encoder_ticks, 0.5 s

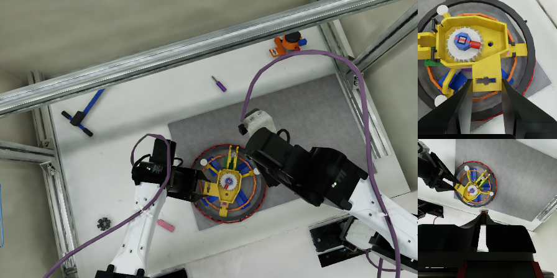R joints 42 101 119 -87 5 23, 255 -75 276, 33 15 -93, 32 -95 -4, 12. L joints -24 106 77 -63 27 -84, 254 80 103, -20 -40 -89, -88 48 -2, 38. Camera 233 70 956, 18 -5 -98, -28 -96 0
2523,3202,3398,1061,2106,2309,12,1778,3257,2920,1331,2351,1093,38

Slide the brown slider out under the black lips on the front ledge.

2557,3168,3395,1054,2138,2211,0,1778,3257,2920,1331,2351,1093,0
